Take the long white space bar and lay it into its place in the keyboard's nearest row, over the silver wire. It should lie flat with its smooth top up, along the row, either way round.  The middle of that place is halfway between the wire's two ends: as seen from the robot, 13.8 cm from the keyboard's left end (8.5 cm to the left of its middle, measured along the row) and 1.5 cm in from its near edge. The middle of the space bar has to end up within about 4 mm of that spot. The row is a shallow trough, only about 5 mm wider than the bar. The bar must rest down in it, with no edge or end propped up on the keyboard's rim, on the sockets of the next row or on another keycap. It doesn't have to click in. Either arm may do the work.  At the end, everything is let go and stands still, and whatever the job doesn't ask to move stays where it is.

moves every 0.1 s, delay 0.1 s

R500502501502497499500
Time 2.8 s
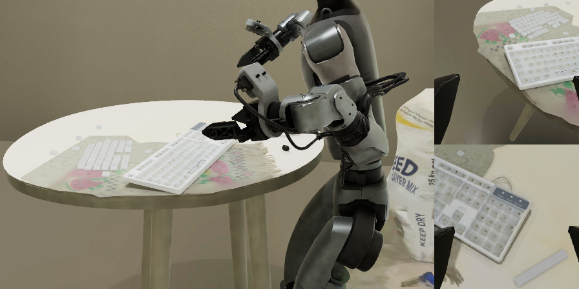C517 R514560614422560482481504598082e578555607 L499562480424526559560494580082e564569479

R500503502503495499500
R500507504507488498500
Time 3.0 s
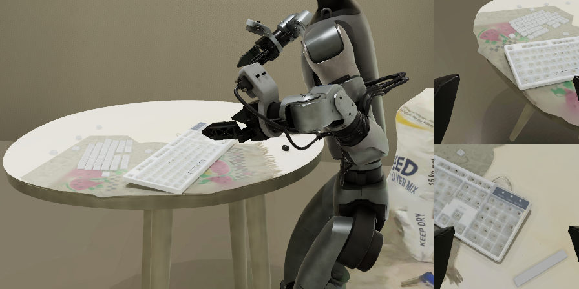C517 R514560614422560481479503598082e578555607 L499562480424526559560494580082e564569479

R500509506510482497500
R500513508515476496491e512479509
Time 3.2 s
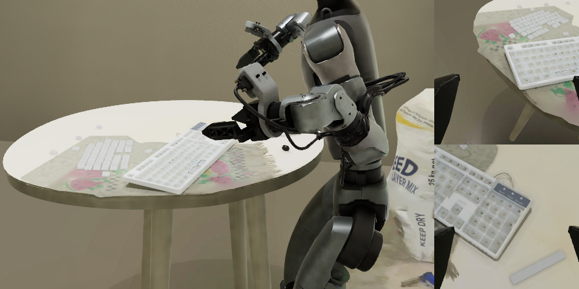C517 R514562615425562478472500596082e580554607 L499562480424526559560494580082e564569479

R500515509517472495491e508475511
R499516507517468495490
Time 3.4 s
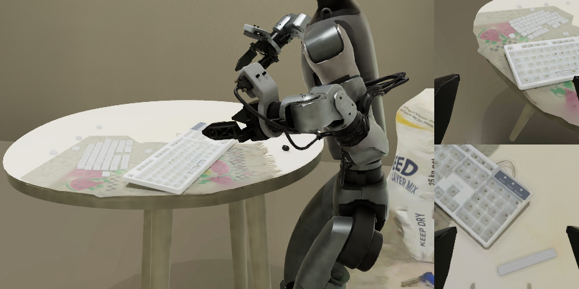C517 R515565617431568474458493591076e581550608 L499562480424526559560494580082e564569479

R498517508517467496494
R500519509519466495491
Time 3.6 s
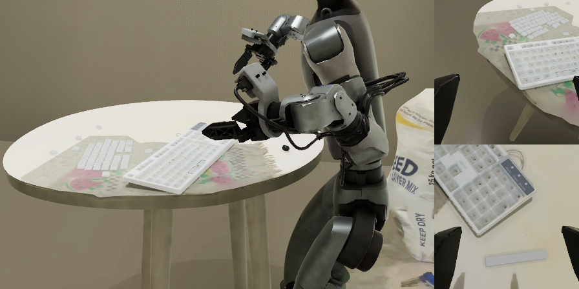C517 R515567618439572468442486580070e581547610 L499562480424526559560494580082e564569479

R501520510520467494494e486480511
R502520509520467494492e483478511
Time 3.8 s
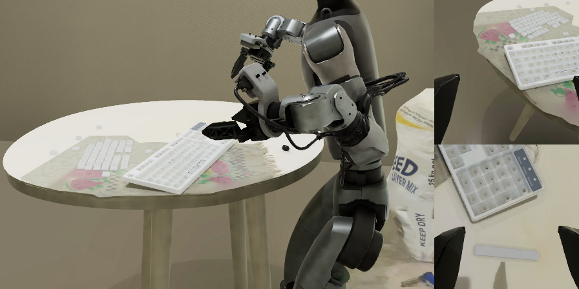C517 R515571619448578465426480564065e578544612 L499562480424526559560494580082e564569479

R502520508519467494494
R501521505517466495491
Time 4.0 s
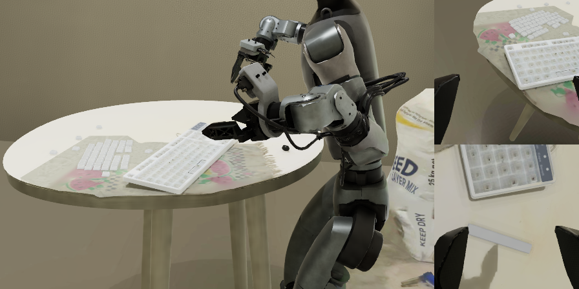C517 R515574621458584465414476545060e575541614 L499562480424526559560494580082e564569479

R504523508519467493494
R505523509519467493492e475493503
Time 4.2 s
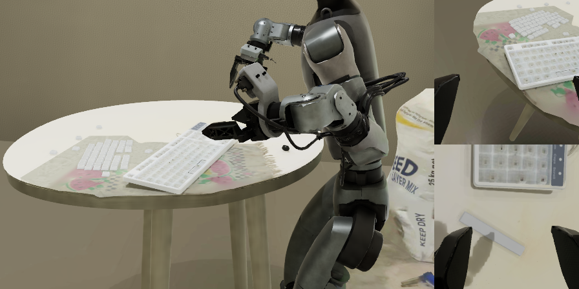C517 R514578622467588467406474524055e571540615 L499562480424526559560494580082e564569479

R505524508519467492494e476493502
R505522508519468492492
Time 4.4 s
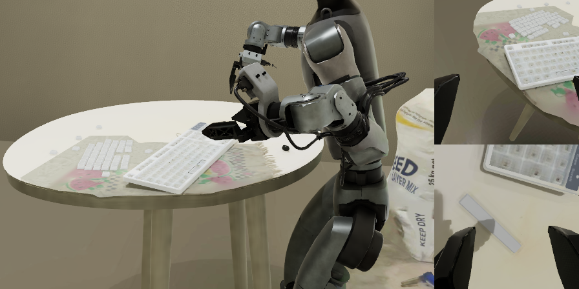C517 R514581623477593472403476502050e566540615 L499562480424526559560494580082e564569479

R505522506518469493494
R505521506517471493493
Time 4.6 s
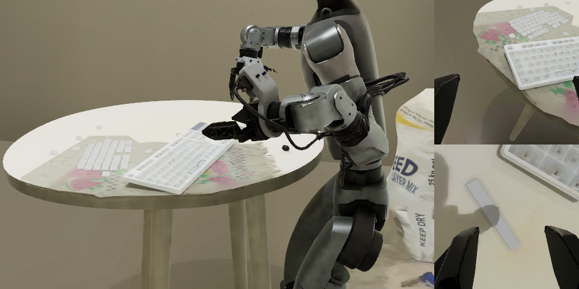C517 R515585624486597479404481480045e562539615 L499562480424526559560494580082e564569479

R503518507516473494495
R501515506515476495494e488495499
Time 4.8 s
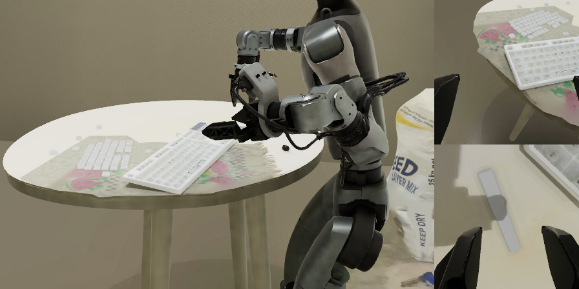C517 R515589625493599487408488462041e559540615 L499562480424526559560494580082e564569479

R502513506514478496500e492494500
R502510505510483497500
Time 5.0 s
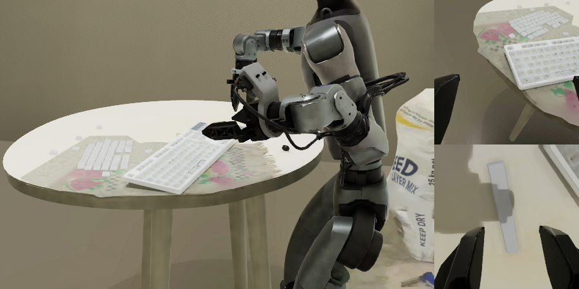C517 R516592626497600494414494449037e556540615 L499562480424526559560494580082e564569479

R500508502506488498500
R497504501503494500500
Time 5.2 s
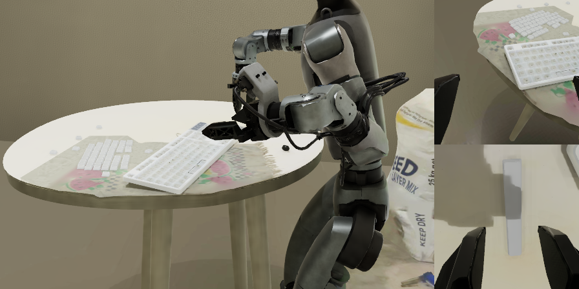C517 R517594626499600500420499440036e556539615 L499562480424526559560494580082e564569479

R498502501
R496499501
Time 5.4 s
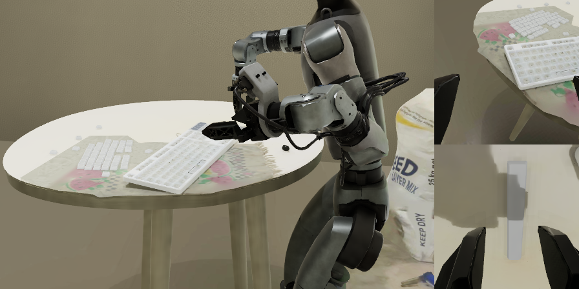C517 R517596626500600502422501437036e555539614 L499562480424526559560494580082e564569479

R496498500
R496497500
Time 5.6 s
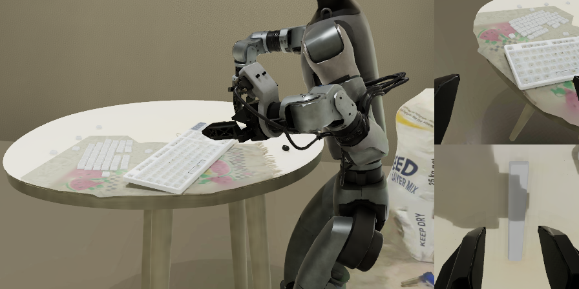C517 R517596626501600502423502437036e555539614 L499562480424526559560494580082e564569479

R496497500
R496497500
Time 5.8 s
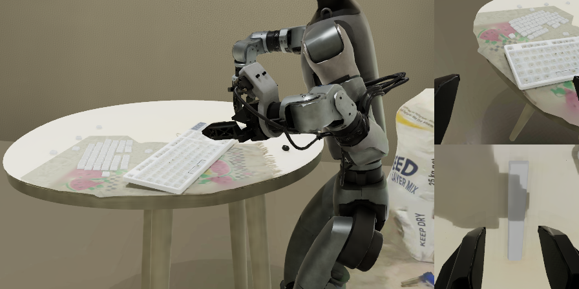C517 R517596626501600502423502437036e555540614 L499562480424526559560494580082e564569479

R497497500
R498498500
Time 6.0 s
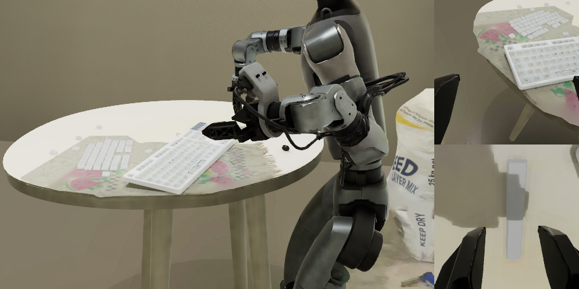C517 R517596626500600502423501437036e555539614 L499562480424526559560494580082e564569479

R498498500
R499499500
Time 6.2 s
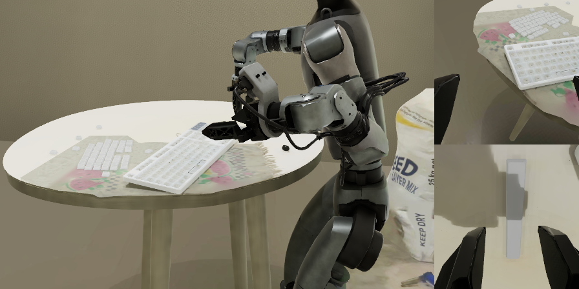C517 R516596626500600502423501437036e555539614 L499562480424526559560494580082e564569479

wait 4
R499504500
R499508499
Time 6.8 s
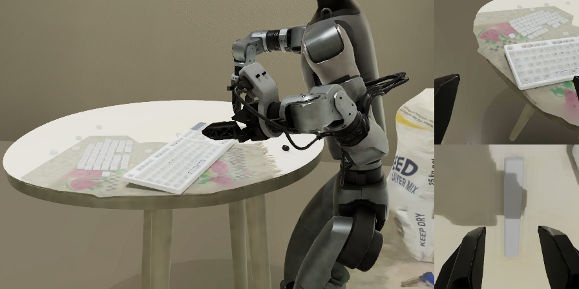C517 R516595626499600502423500437036e555539614 L499562480424526559560494580082e564569479

R499514500501500499492
R500517500501501499492
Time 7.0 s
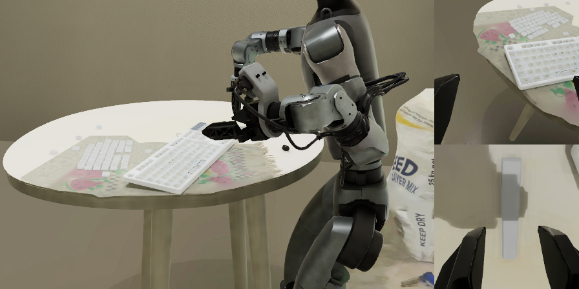C517 R515597626498600501423500437035e554540614 L499562480424526559560494580082e564569479

R501519501501501499495
R501518502
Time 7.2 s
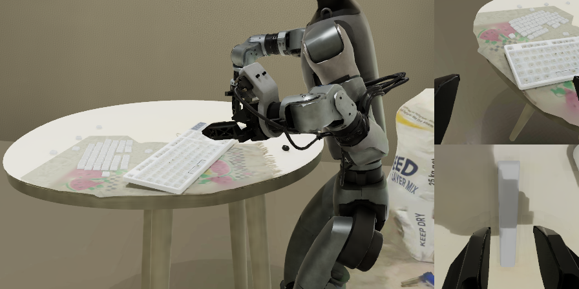C517 R515599626498600501422500437029e554541614 L499562480424526559560494580082e564569479

R502516502
R503512502
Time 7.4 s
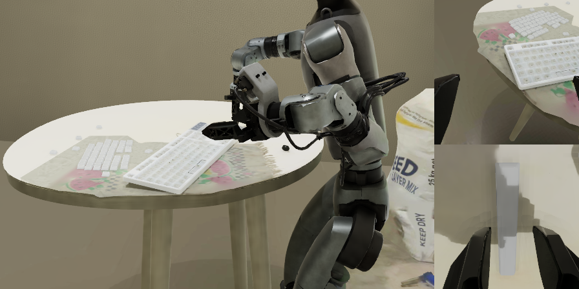C517 R515602626498600501422499437029e553542613 L499562480424526559560494580082e564569479

R502507501
R501504500
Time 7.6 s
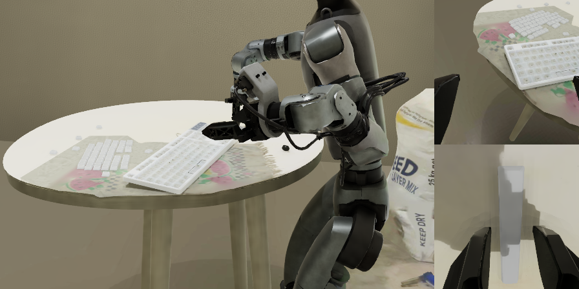C517 R515604626498600502422500438029e553543613 L499562480424526559560494580082e564569479

R501503500
R502502500
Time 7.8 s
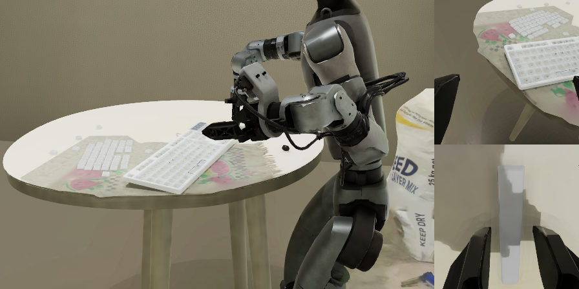C517 R515604626498600502422500438029e553543613 L499562480424526559560494580082e564569479

R502502500
hold
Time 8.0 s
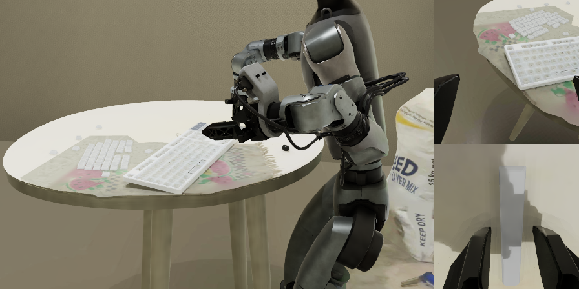C517 R515604626499600502422500438029e553543613 L499562480424526559560494580082e564569479

hold
R501502499500499499472
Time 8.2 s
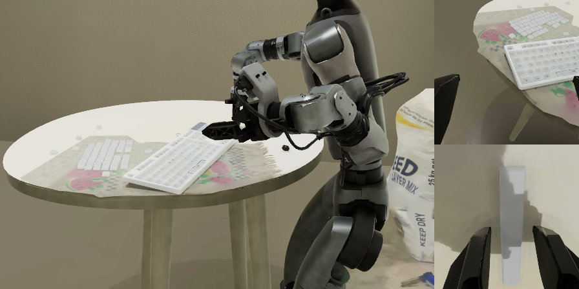C517 R515604626499600502422500438029e553543613 L499562480424526559560494580082e564569479

R501502499500499499472
R499502498499500500486
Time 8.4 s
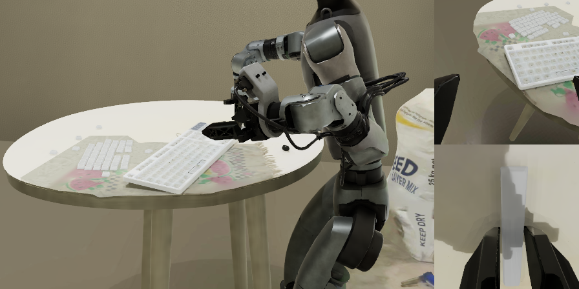C517 R516604627500600503422502437015e553543613 L499562480424526559560494580082e564569479

R499502498499500500486
R499502498499500500486
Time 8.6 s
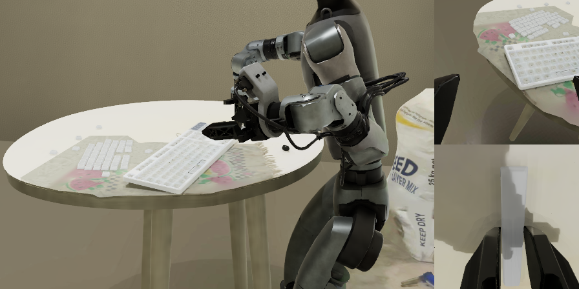C517 R516604627500600503422502437015e552543613 L499562480424526559560494580082e564569479

R499502498
R499501498
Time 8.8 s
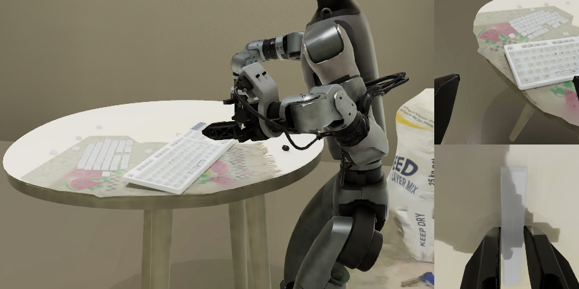C517 R516604627500600503422502437015e552543613 L499562480424526559560494580082e564569479

R500501498
R500502498
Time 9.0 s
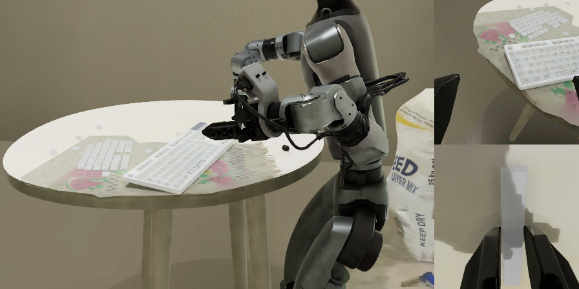C517 R516604627500600503422502437015e552543613 L499562480424526559560494580082e564569479

R499502498
R499495496
R499489494
R494478480
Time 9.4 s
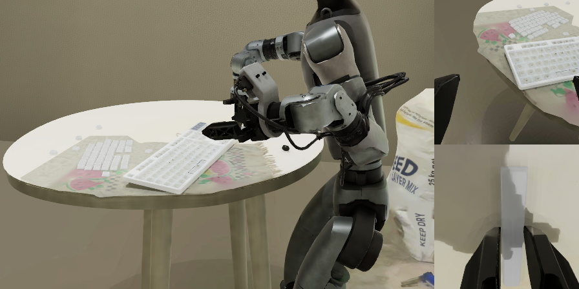C517 R516604626500600502422502437015e553543613 L499562480424526559560494580082e564569479

R489470470
R483470452499509504490
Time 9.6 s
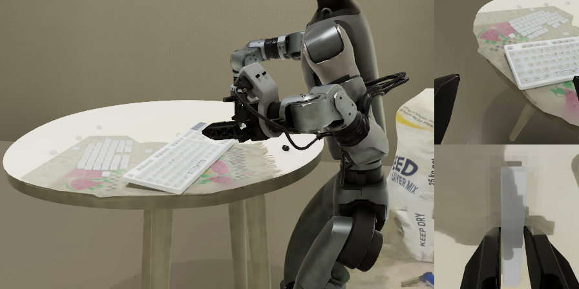C517 R515601623501600503423503437015e554543613 L499562480424526559560494580082e564569479

R481473442499518504490
R478477434498524505490e495504497
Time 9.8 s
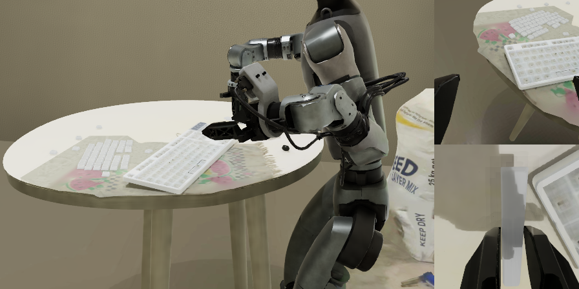C517 R513597615500600503420502441015e556544613 L499562480424526559560494580082e564569479

R479480434498526504490e480494498
R484489434499526502490
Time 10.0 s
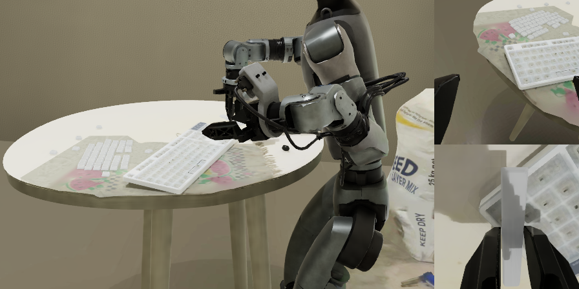C517 R508592603496600502412498452015e555545612 L499562480424526559560494580082e564569479

R488496433499526501490
R489501434499527500490
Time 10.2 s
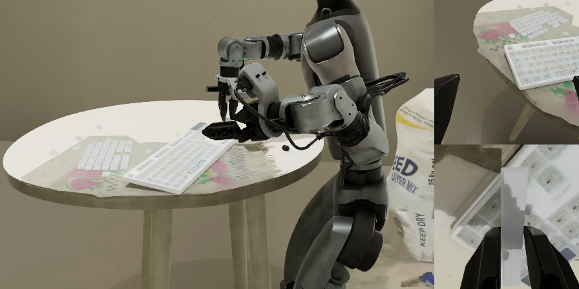C517 R504590591495600502406496465015e548543611 L499562480424526559560494580082e564569479

R488502438500528500490
R490506440501528500490
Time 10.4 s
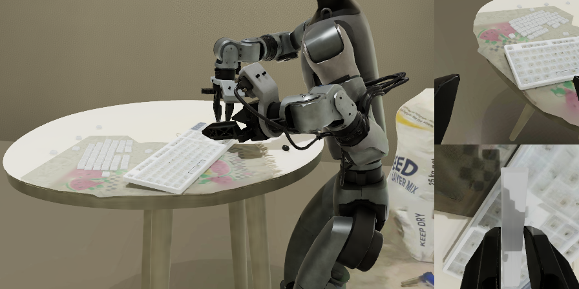C517 R501589577494600501403494478015e538543605 L499562480424526559560494580082e564569479

R488506442502528500490
R486507446502527501490
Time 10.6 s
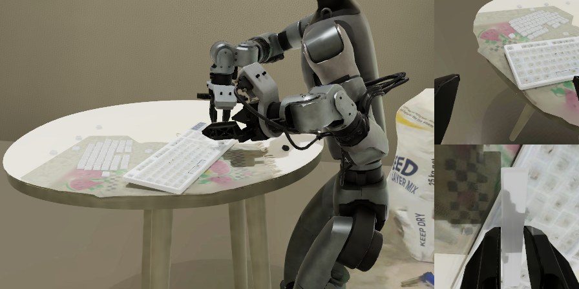C517 R499590565494600502400495492015e529543596 L499562480424526559560494580082e564569479

R484507449501527502490
R483508455501525503490
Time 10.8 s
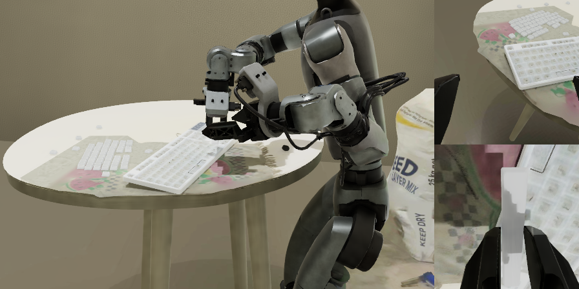C517 R497590556495600503400495503015e523543587 L499562480424526559560494580082e564569479

R482507460501523503490
R483507468501517503490e500496450
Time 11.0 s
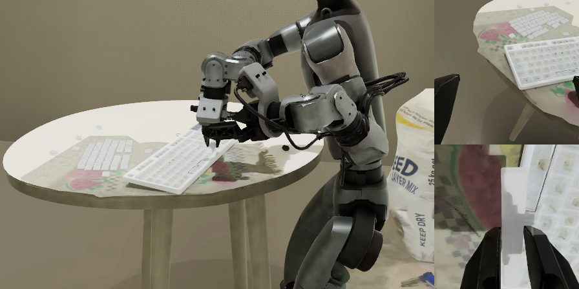C517 R495593545495600505402494519015e521544572 L499562480424526559560494580082e564569479

R485507474501512502490e504493457
R491507482500506500490
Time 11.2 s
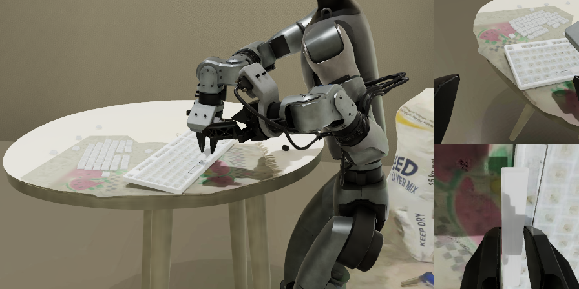C517 R492594539494600506404492529015e521544563 L499562480424526559560494580082e564569479

R494507488
R494502496
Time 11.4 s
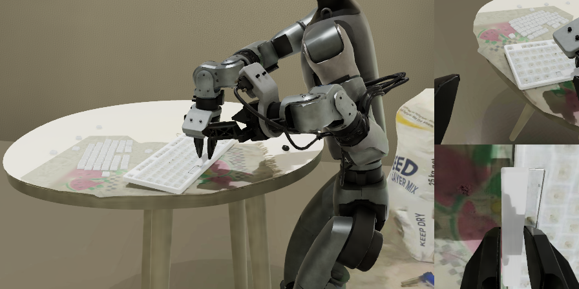C517 R491596535495600506406493532015e522543558 L499562480424526559560494580082e564569479

R496499497
R497498499
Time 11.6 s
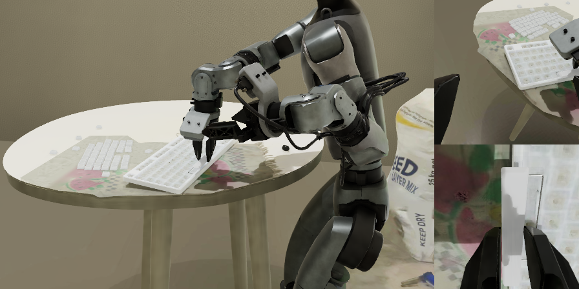C517 R491597535495600506406494533015e523543556 L499562480424526559560494580082e564569479

R498498498
R498498498
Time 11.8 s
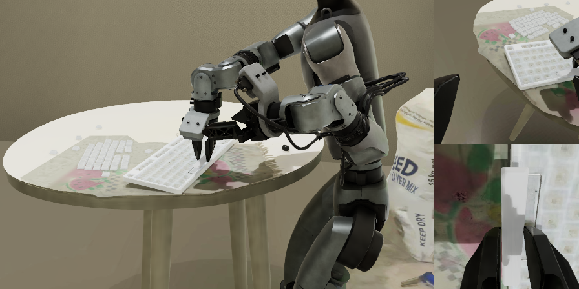C517 R491597535495600506406493533015e523543556 L499562480424526559560494580082e564569479

R498498498
R498498499
R499498499
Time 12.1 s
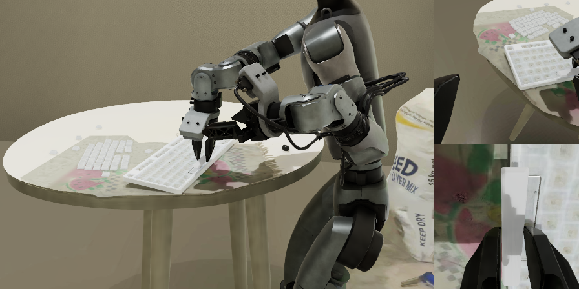C517 R490596535495600506406493533015e523543556 L499562480424526559560494580082e564569479

hold
hold
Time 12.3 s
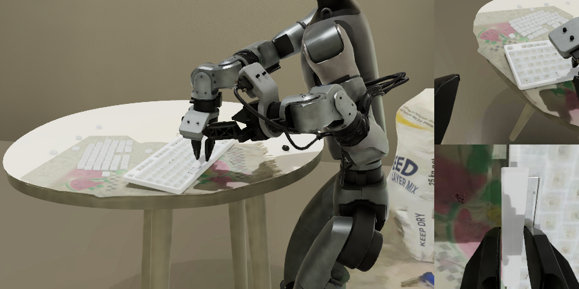C517 R490596535494600506406493532015e523543556 L499562480424526559560494580082e564569479

hold
hold
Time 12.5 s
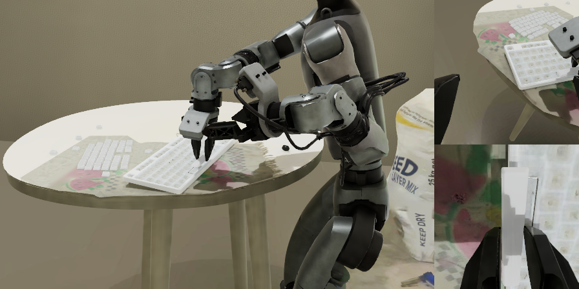C517 R490596534494600506406492532015e523543556 L499562480424526559560494580082e564569479

R498501502
R495502503
R493505505
R491507507
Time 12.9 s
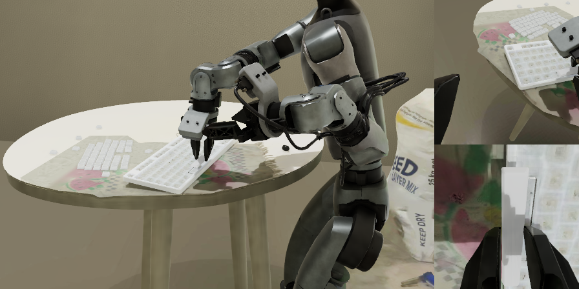C517 R489596535494600506406492532015e523543556 L499562480424526559560494580082e564569479

R494509505
R496512504
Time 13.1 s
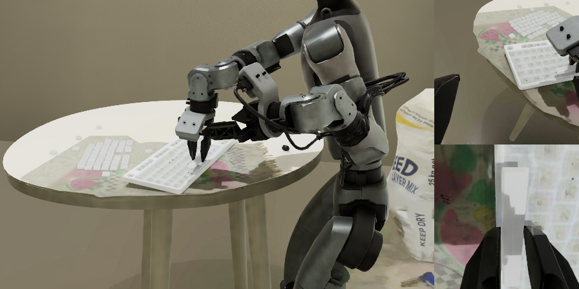C517 R488597536493600506406491532015e523543556 L499562480424526559560494580082e564569479

R499511503
R500509502
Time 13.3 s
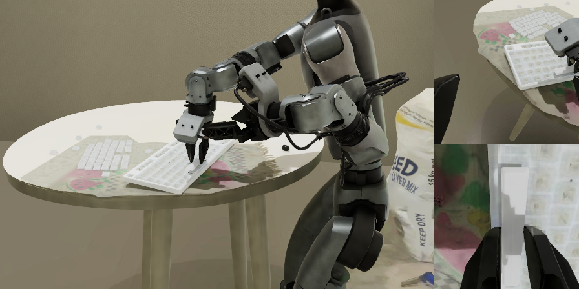C517 R487599536493600506406491532015e523543555 L499562480424526559560494580082e564569479

R501505501
R501504501
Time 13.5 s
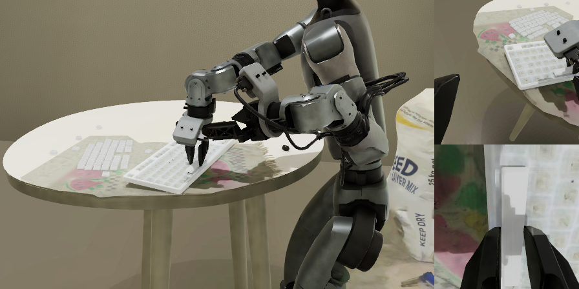C517 R487600537493600506406491532015e523543555 L499562480424526559560494580082e564569479

R502503500
R502503501
